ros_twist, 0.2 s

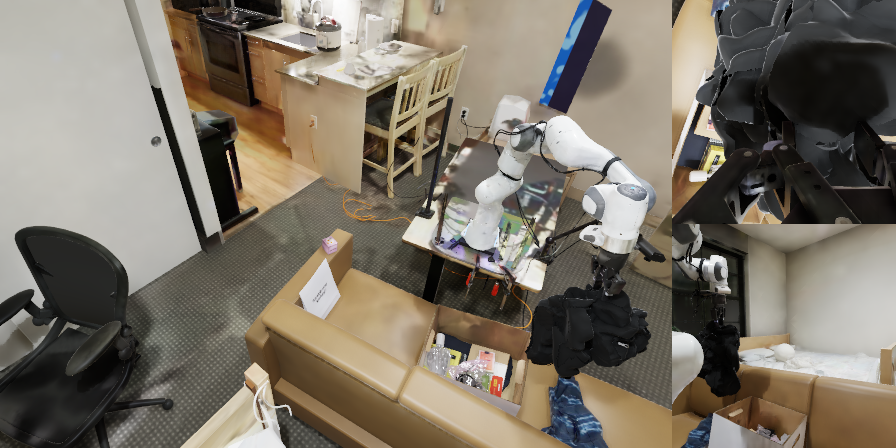R 524 391 732, 13 19 -97, 89 41 20, 48. Camera 1578 46 1680, -65 -36 -66, -48 87 0

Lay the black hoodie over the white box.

twist: {linear: {x: 0.026, y: -0.138, z: 0.002}, angular: {x: 0.00, y: 0.00, z: 0.00}}
gripper: {position: 0.010}
